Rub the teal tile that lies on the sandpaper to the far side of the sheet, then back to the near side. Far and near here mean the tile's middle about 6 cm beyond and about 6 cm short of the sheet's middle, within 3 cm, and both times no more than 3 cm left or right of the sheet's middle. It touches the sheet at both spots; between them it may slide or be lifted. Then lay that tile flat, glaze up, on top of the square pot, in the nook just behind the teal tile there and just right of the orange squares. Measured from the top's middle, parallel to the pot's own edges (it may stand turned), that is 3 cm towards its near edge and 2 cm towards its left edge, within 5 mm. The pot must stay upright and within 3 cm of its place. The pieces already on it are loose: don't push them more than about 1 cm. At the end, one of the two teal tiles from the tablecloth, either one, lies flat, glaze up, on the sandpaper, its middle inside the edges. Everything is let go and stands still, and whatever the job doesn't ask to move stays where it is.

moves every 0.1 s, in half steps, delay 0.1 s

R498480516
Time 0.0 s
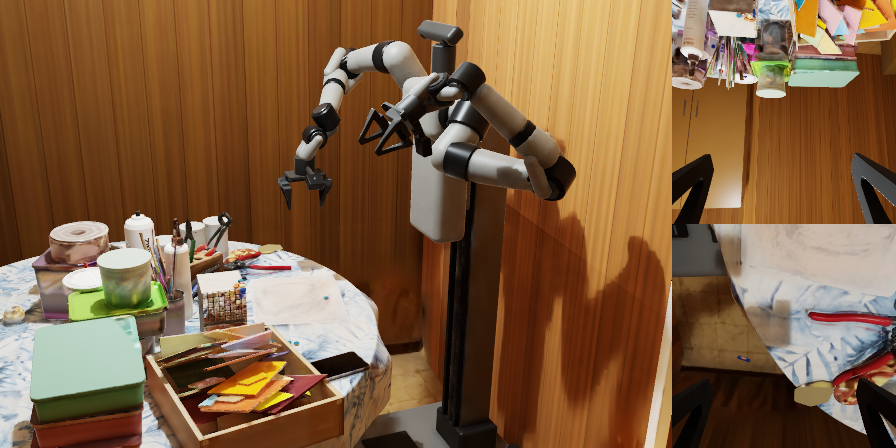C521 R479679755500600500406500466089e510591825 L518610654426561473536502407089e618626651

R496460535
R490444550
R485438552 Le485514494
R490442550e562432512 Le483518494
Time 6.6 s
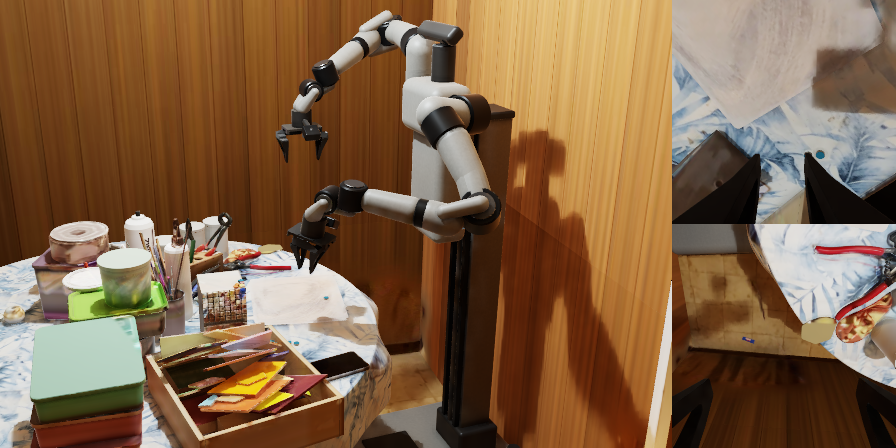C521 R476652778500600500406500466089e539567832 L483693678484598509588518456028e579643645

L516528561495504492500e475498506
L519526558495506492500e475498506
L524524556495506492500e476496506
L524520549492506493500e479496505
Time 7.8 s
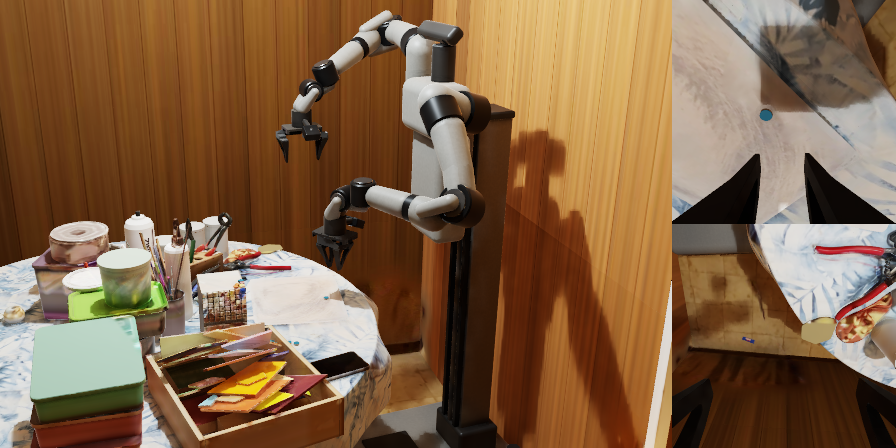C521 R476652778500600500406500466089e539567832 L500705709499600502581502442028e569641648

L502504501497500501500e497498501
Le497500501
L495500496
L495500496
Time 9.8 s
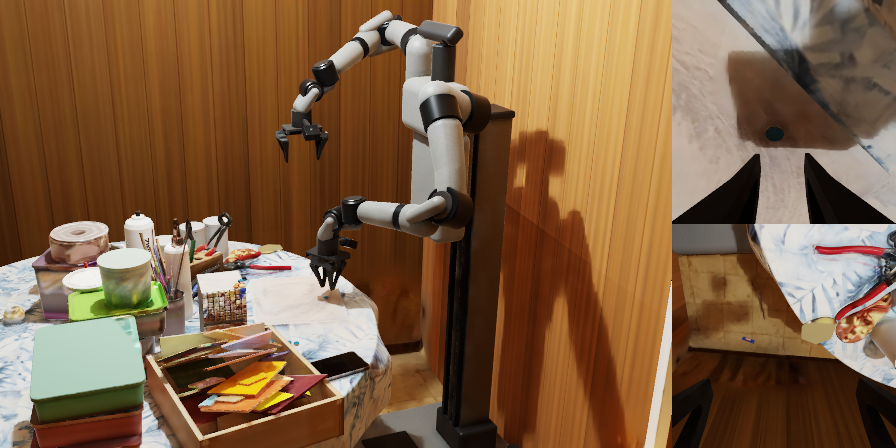C521 R476652778500600500406500466089e539567832 L495719708499600499582500442028e563644651

L500516506
L499516504e491496501
L499514504e489494500
L500512504
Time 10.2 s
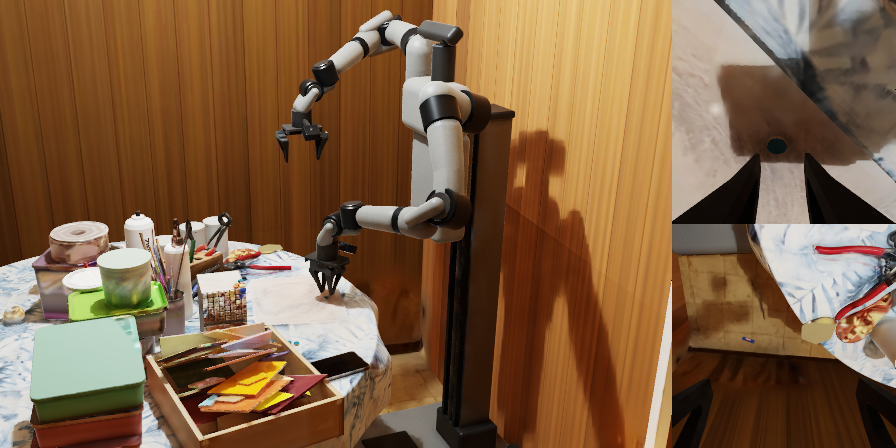C521 R476652778500600500406500466089e539567832 L495723708499600499582500442028e563644652

L500510506
L502506505
L502502507
L502500507
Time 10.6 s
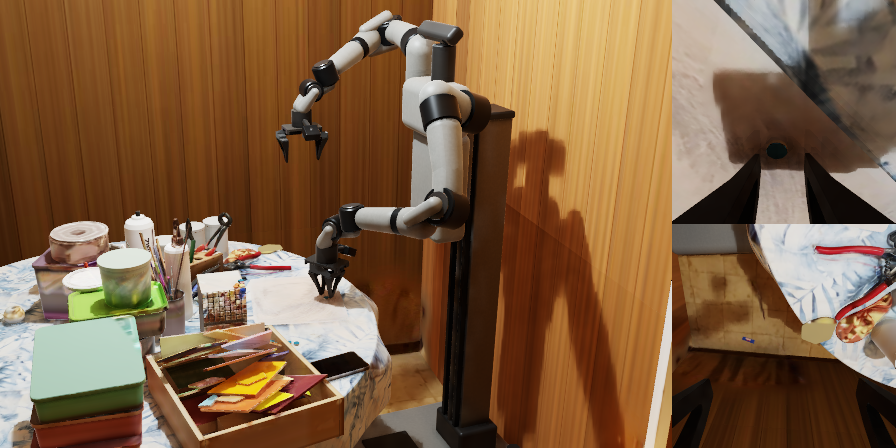C521 R476652778500600500406500466089e539567832 L495724708499600499582500442028e562644653

L502502505
L504502506
L504502506
L503500503
L503500503
hold
L501506503
L497512501
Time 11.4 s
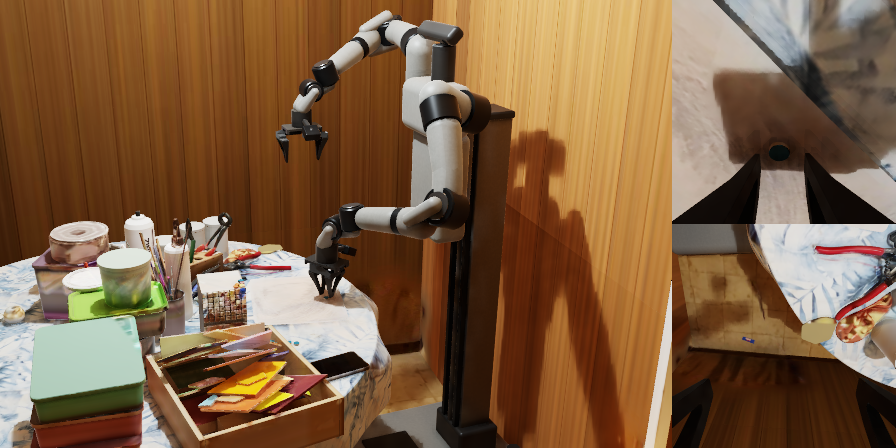C521 R476652778500600500406500466089e539567832 L494724709498600499582501442028e562644653

L497514501
L499508504
hold
hold
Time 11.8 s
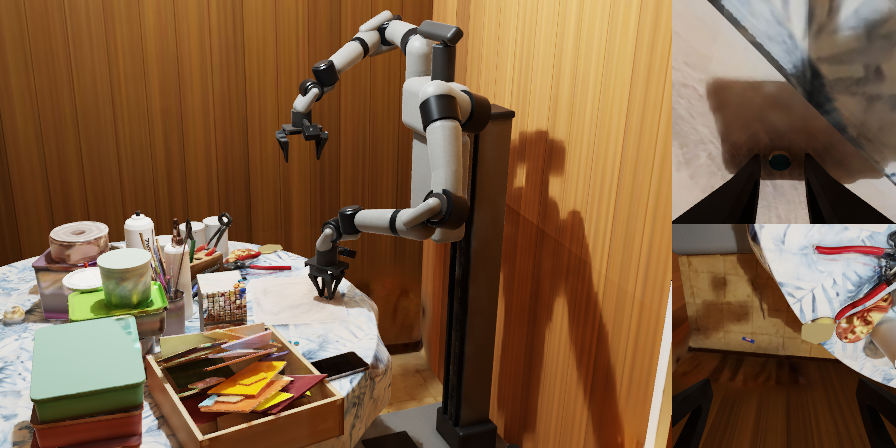C521 R476652778500600500406500466089e539567832 L495726709499600500582501442028e561645653

hold
hold
L498500499500500500479
L499500497500500500479
L500500500500500500491
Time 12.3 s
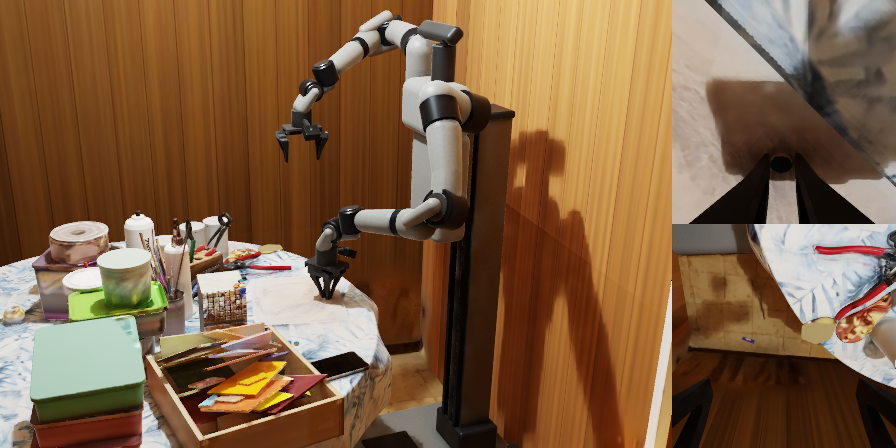C521 R476652778500600500406500466089e539567832 L495726709499600500581501442014e561645654

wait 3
L496492499
L496484499
L474482495
L452482493
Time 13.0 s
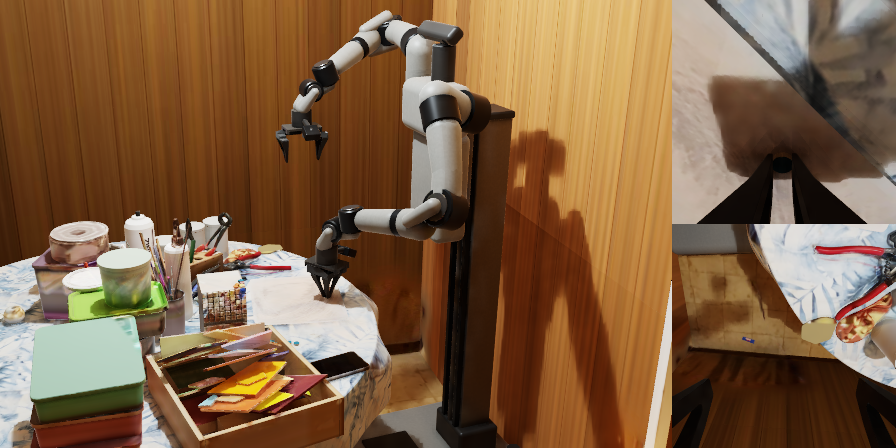C521 R476652778500600500406500466089e539567832 L494725710499600501581501442012e561645654

L428484486
L424486491
L442490496
L442492496
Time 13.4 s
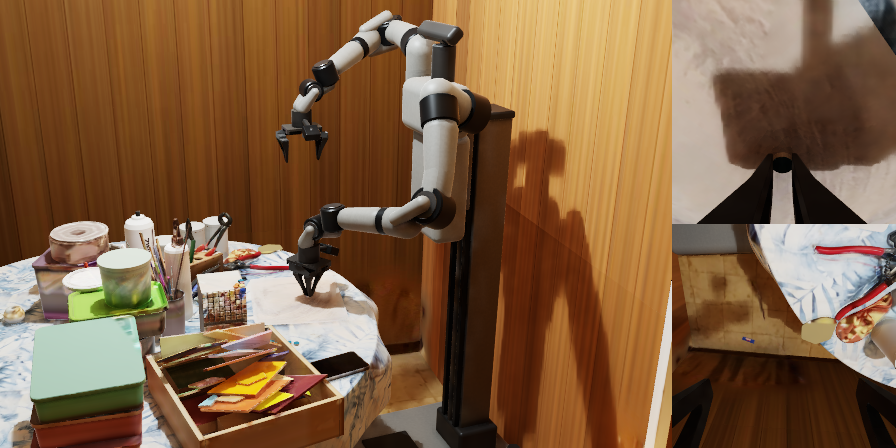C521 R476652778500600500406500466089e539567832 L481724708498600500581502442012e554645657

L436494495e448488526
L439492492e451484523
L432488494
L427492496
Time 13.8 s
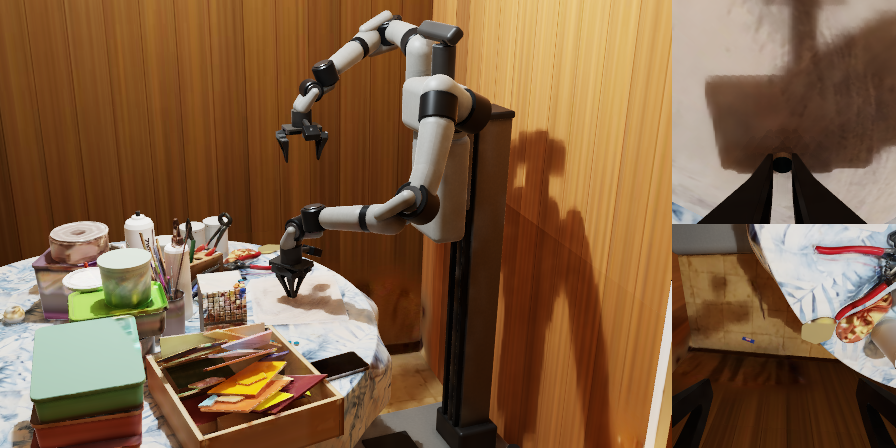C521 R476652778500600500406500466089e539567832 L471724706500600499581500442012e545644662

L437494498
L446492501
L451498501
L468506499
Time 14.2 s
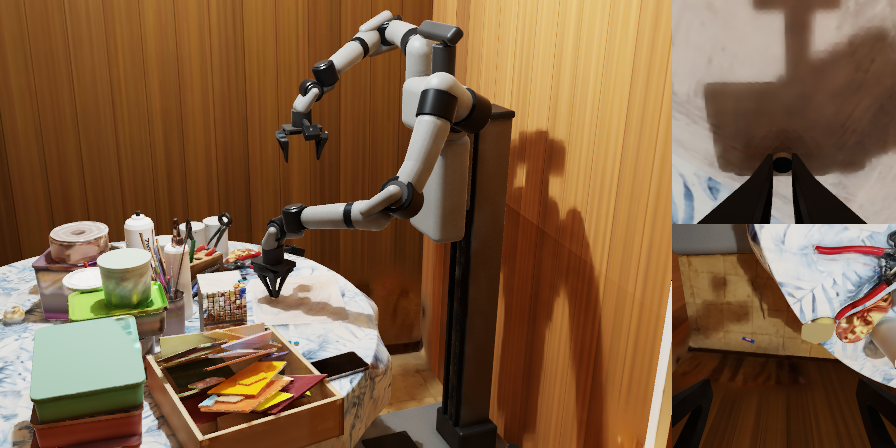C521 R476652778500600500406500466089e539567832 L460724706500600500581500442012e538643668

L489512502
L509514505
L519516505
L525510507
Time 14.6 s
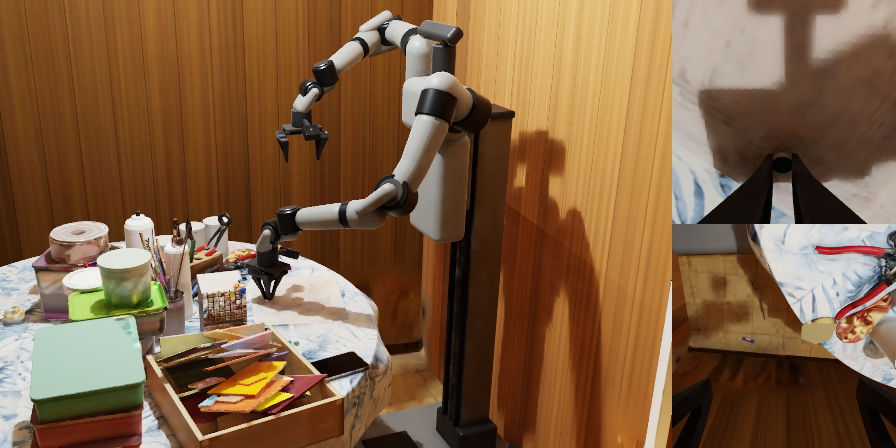C521 R476652778500600500406500466089e539567832 L457726706499600500581501442012e536643670

L526506503
L541502504
L554502509
L570504513
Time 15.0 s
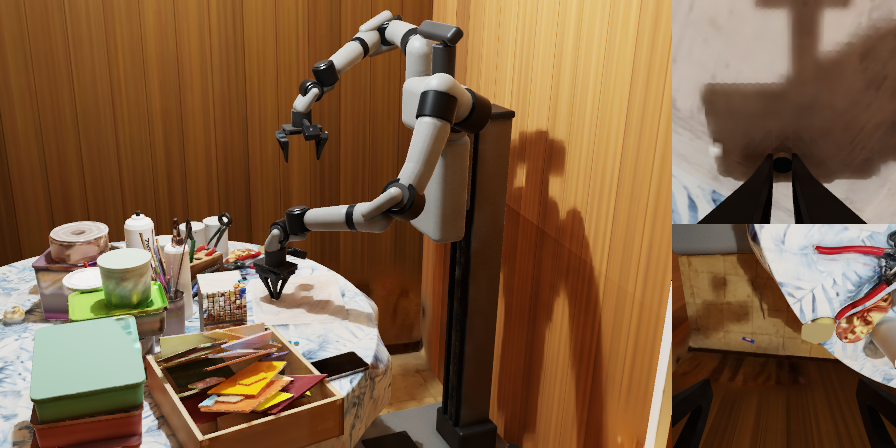C521 R476652778500600500406500466089e539567832 L462726708497600501581503441012e540644667

L579506512
L558506504
L558506504
L566502507
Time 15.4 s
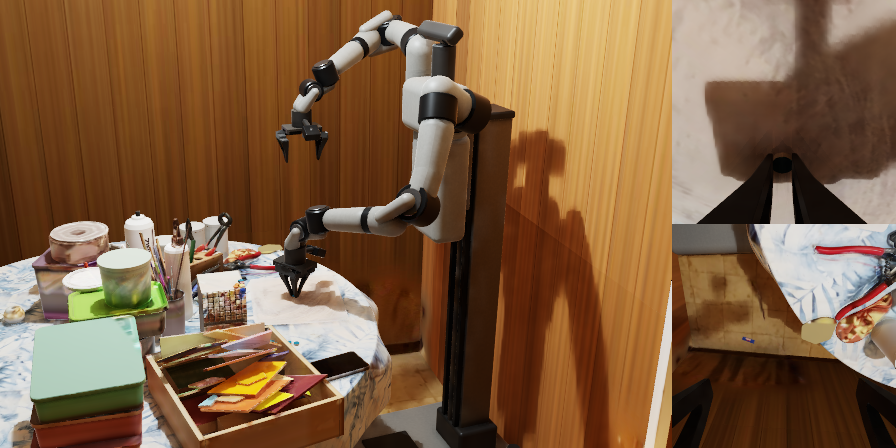C521 R476652778500600500406500466089e539567832 L474726712497600501581503441012e548646662

L562506510
L547508505
L540504500
L540504502
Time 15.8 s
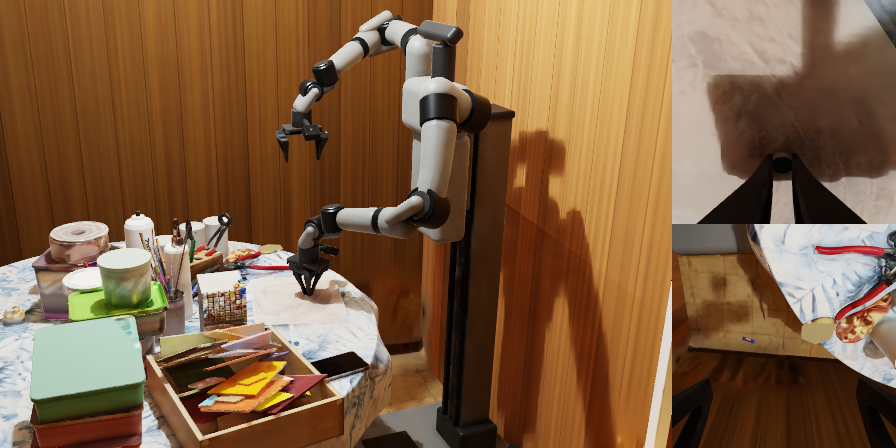C521 R476652778500600500406500466089e539567832 L483726714497600501581503442012e553646659

L531504503
L516492497
L512478496
L502456494
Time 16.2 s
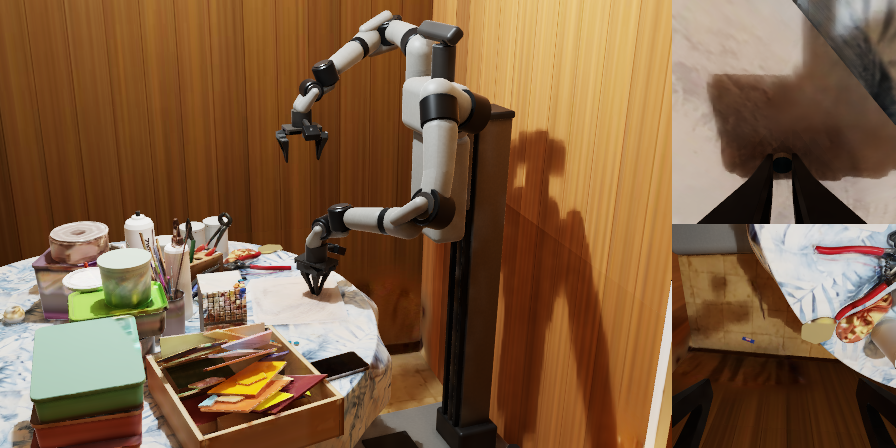C521 R476652778500600500406500466089e539567832 L488726715498600501581502442012e555645657

L497442490e489464477
L495460490e489470483
L500486489
L507502494
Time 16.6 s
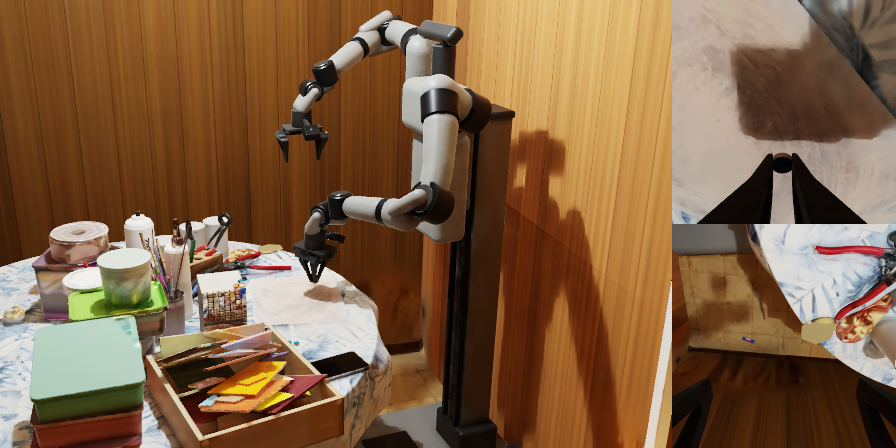C521 R476652778500600500406500466089e539567832 L486717715497600501581503441012e554641655

L508504495
L508502496
L508502496
L507502498
hold
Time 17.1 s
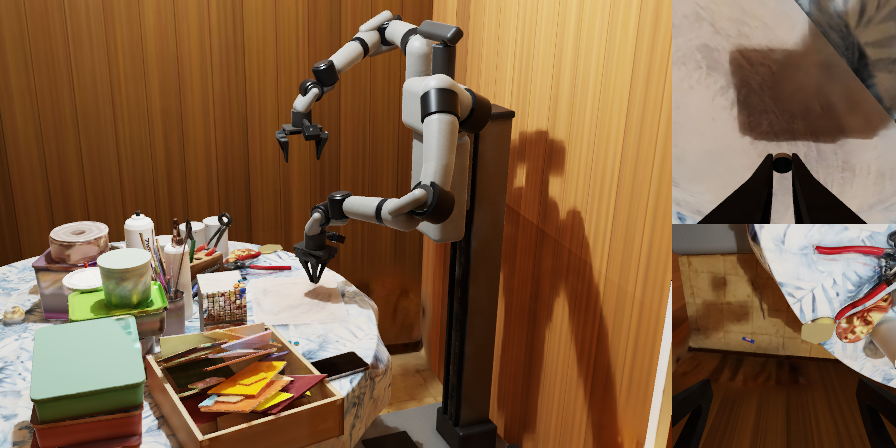C521 R476652778500600500406500466089e539567832 L487717714498600500581502442012e554641654

hold
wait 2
L490474488
L481450476
L459420455
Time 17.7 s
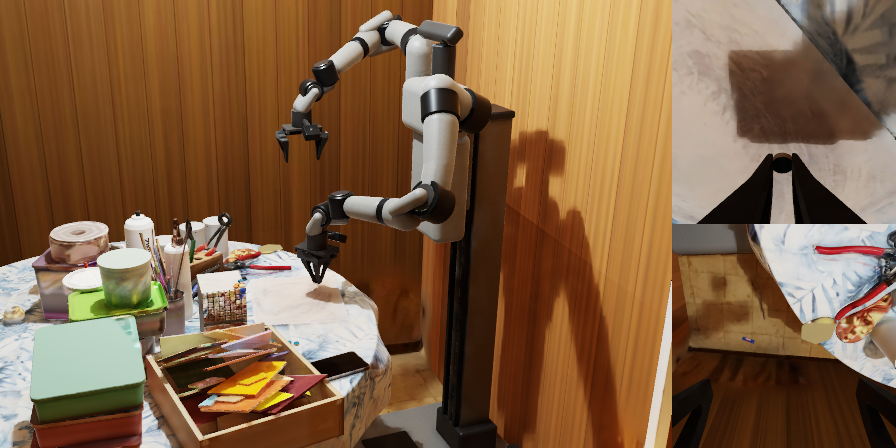C521 R476652778500600500406500466089e539567832 L488716713501600501581500442012e554640653

L440404437498500506490
L437408428498500506490e482426468
L440416427498502506490e483424472
L432424417495502507490
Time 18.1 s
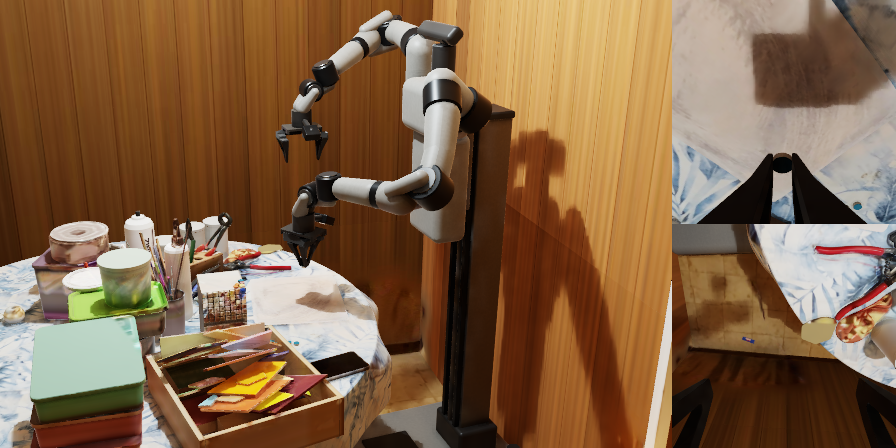C521 R476652778500600500406500466089e539567832 L480699702500600501581500442012e552629648

L425430415497500508490
L439446428
L452460440e482458498
L455466447e478458501
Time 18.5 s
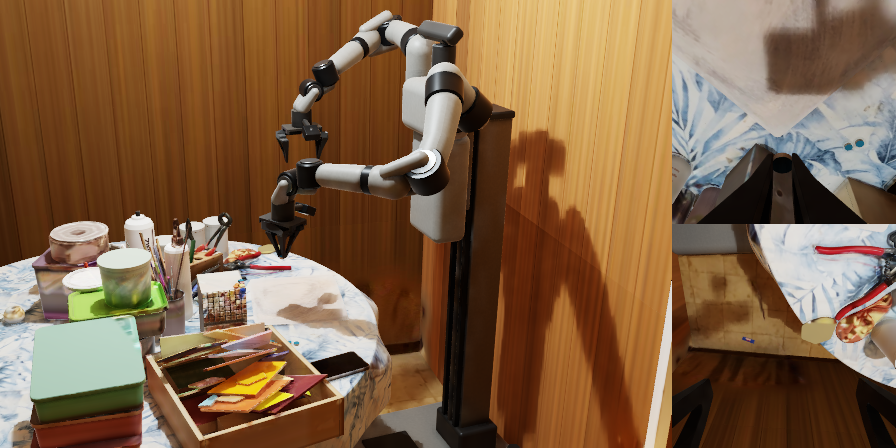C521 R476652778500600500406500466089e539567832 L468688687498600499582501442012e549620645

L464472465
L461474473502502507490
L453474466502504505490
L444470445e472474513
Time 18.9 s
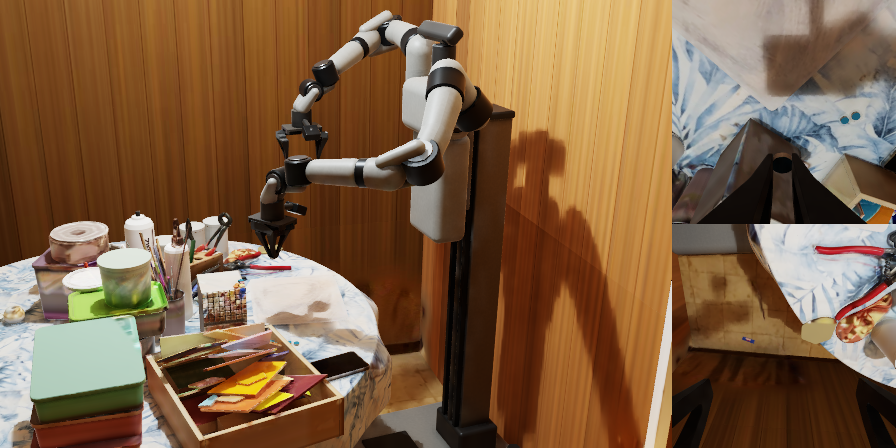C521 R476652778500600500406500466089e539567832 L462684678499600499581500442012e546615646

L460474464e478472509
L457478471500502506490
L452484467502504507490
L448486451
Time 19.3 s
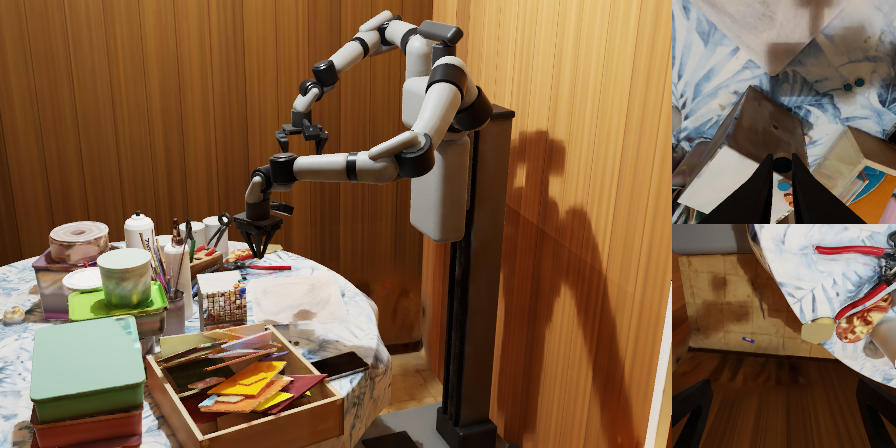C521 R476652778500600500406500466089e539567832 L454681668498600498581500442012e541612648

L462488465
L465494474e468486522
L464498482500504504490e464488529
L464498476
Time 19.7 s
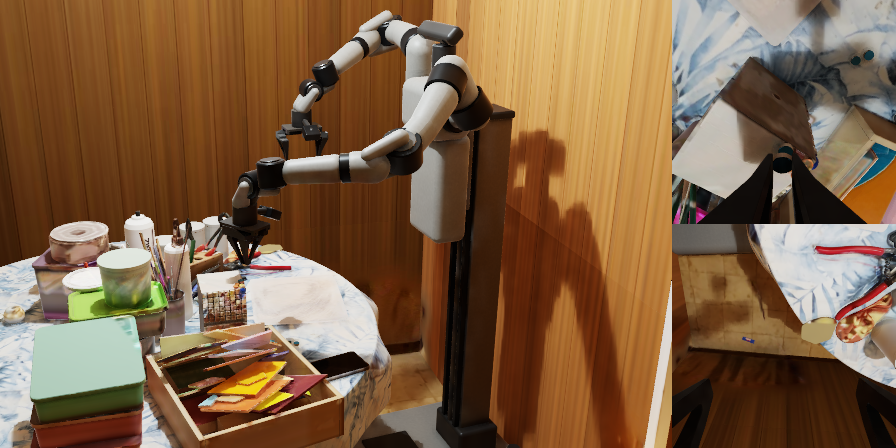C521 R476652778500600500406500466089e539567832 L448681660498600498582501443012e536611652

L470498483
L477498494
L481500499
L485502501
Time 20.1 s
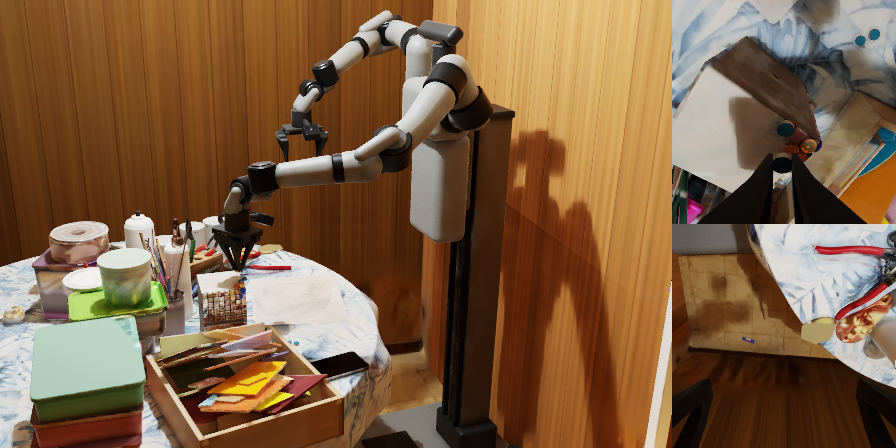C521 R476652778500600500406500466089e539567832 L445683655498600498582501443012e531611656

L487506500
L487508500
L487508501
L489508502
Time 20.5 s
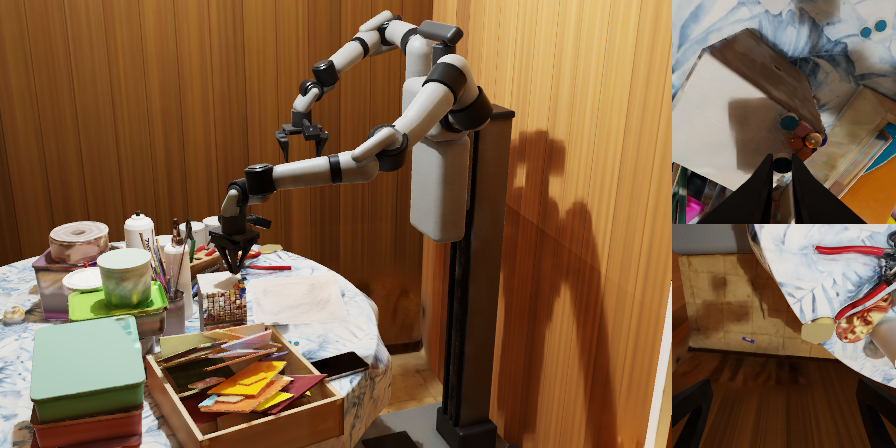C521 R476652778500600500406500466089e539567832 L443684653497600497582501443012e529611658

L492506505
L493502506
L493498506
L494498504
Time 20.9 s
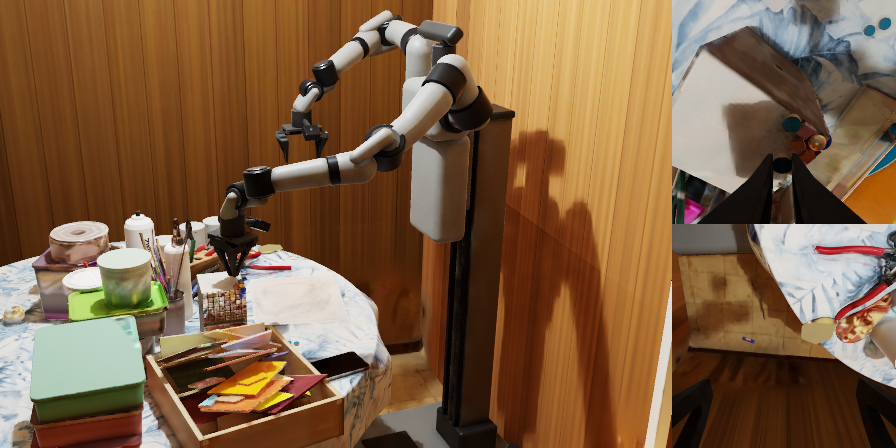C521 R476652778500600500406500466089e539567832 L442685653497600497582501443012e528612660

L494498504
L494496504
L497498503
hold
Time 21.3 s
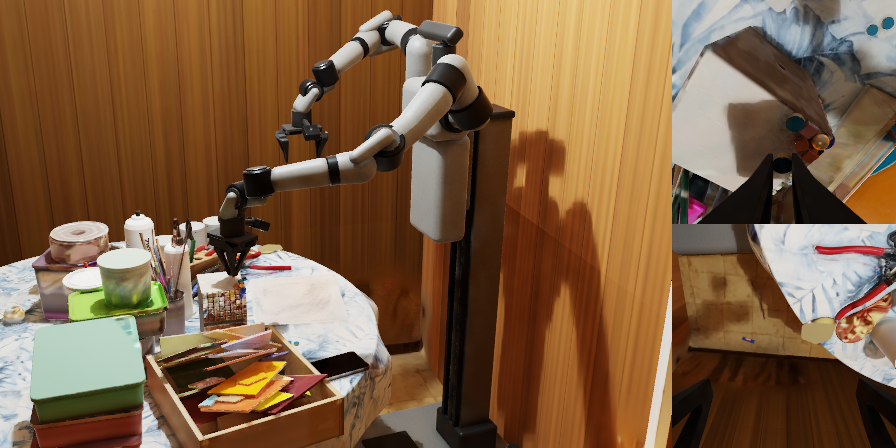C521 R476652778500600500406500466089e539567832 L442685654496600498582502442012e528612660

hold
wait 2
L501506503
L504510506
L509514505
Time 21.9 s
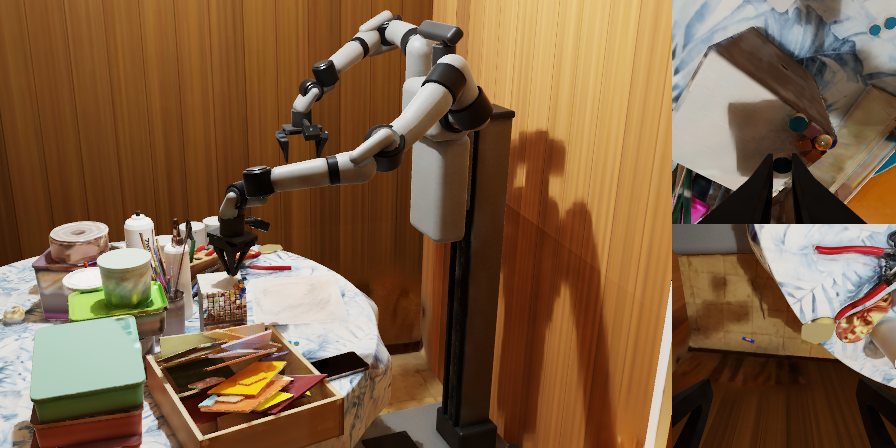C521 R476652778500600500406500466089e539567832 L442685654495600498581503442012e528612660

L507512505
L505514498
L503514499
L503512499
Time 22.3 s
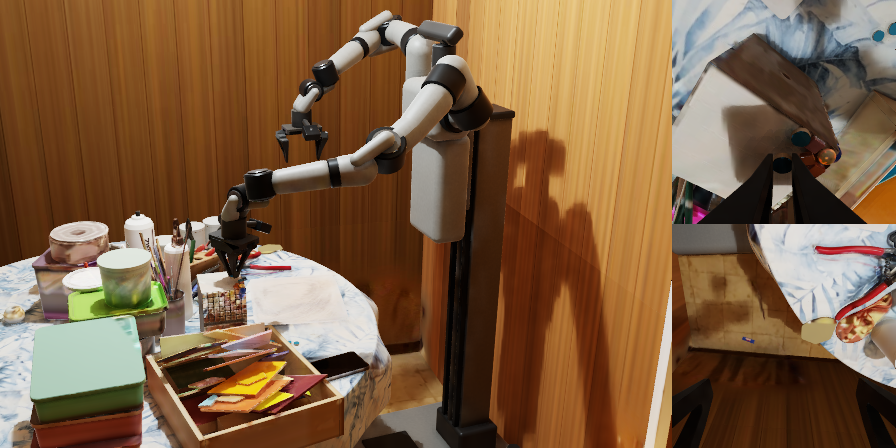C521 R476652778500600500406500466089e539567832 L442687655495600499581503441012e528613659

L503508497
L501504498
hold
hold
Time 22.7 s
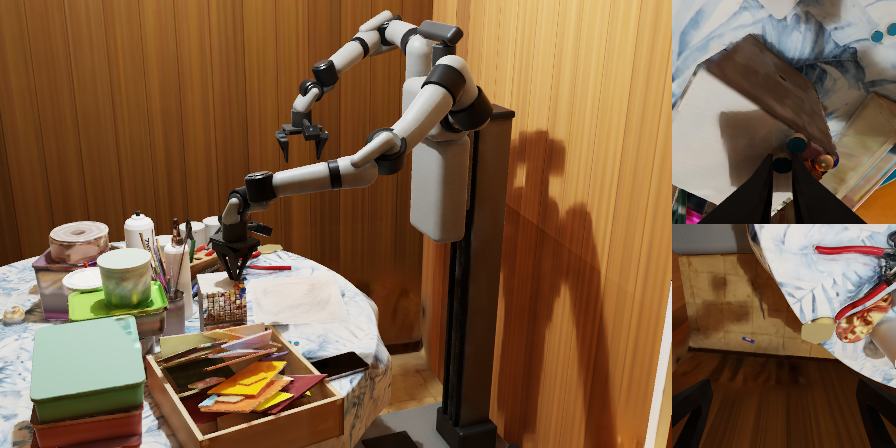C521 R476652778500600500406500466089e539567832 L443689655496600498581503442012e529614659

hold
hold
L500500500500500500514
L500500500500500500506
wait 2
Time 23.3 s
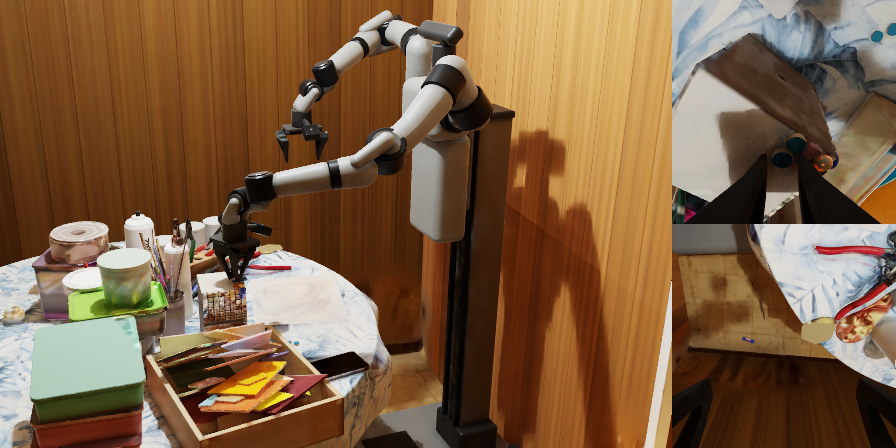C521 R476652778500600500406500466089e539567832 L443689655496600498581503442018e528614659

hold
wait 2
L500484500
L499468502
L504452501500502500511
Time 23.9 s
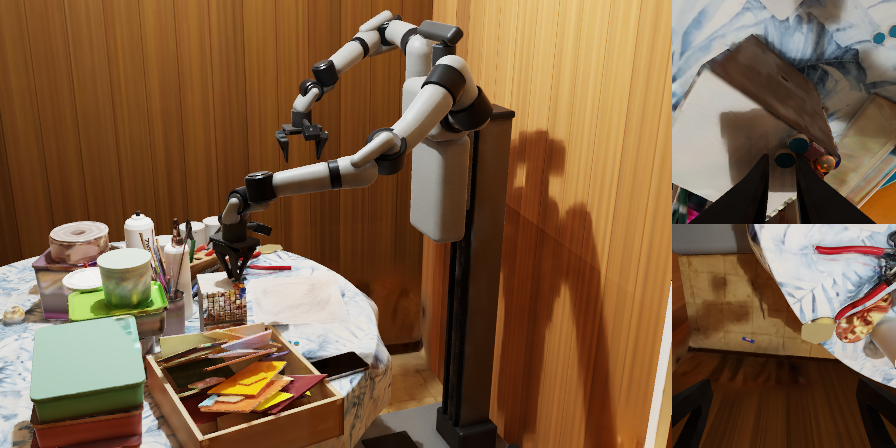C521 R476652778500600500406500466089e539567832 L443688656495600499581504442017e529613659

L508440490498500499511
L507462488498500499507
L506486489
L506500496
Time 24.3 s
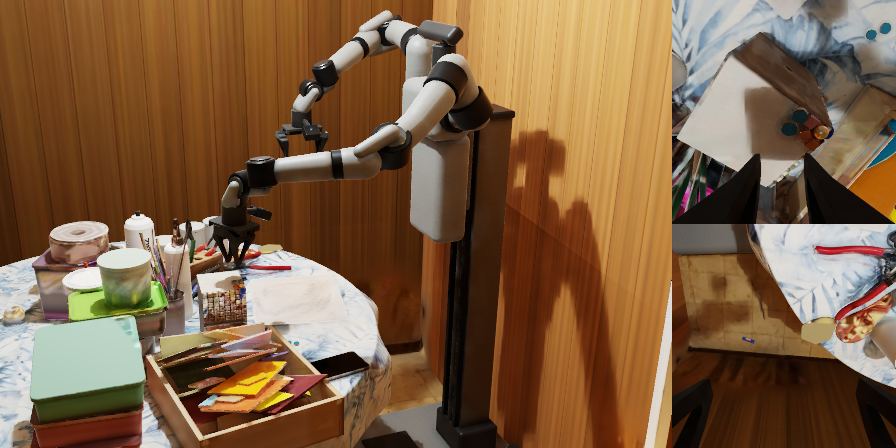C521 R476652778500600500406500466089e539567832 L442679656494600500581505442028e531610656

L508504496
L508504496
L508504496
L505502498
hold
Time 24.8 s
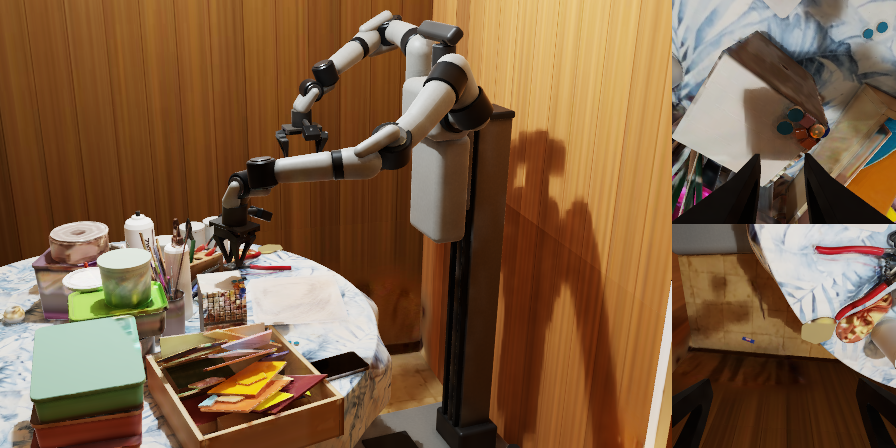C521 R476652778500600500406500466089e539567832 L443679655494600499581504442028e531610656

hold
hold
L527498497500508500500
L555496490499514497500
L572504478499516497500
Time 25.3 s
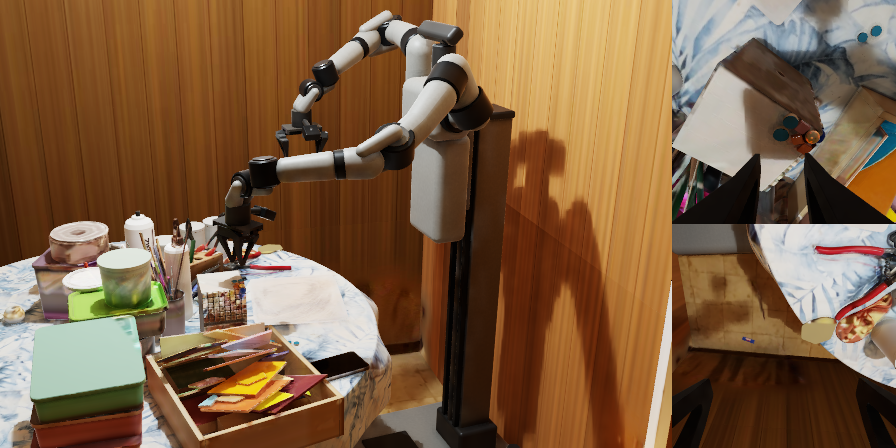C521 R476652778500600500406500466089e539567832 L446679656495600499578503438028e534609654

L572512471500516500500
L572516479500518500500
L563530485501520498500
L556542487503520499500
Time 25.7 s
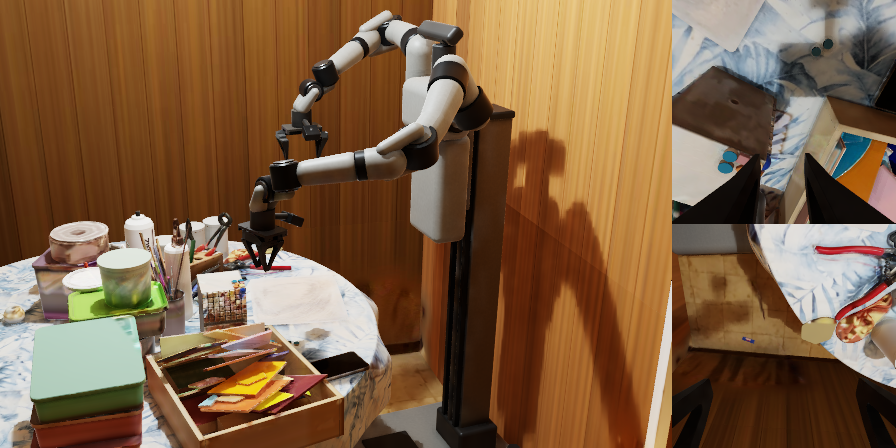C521 R476652778500600500406500466089e539567832 L461681652497600499569501428028e545608645

L552550487500518500500
L543560493501518498500
L530566494501520498500
L523568496502518501500
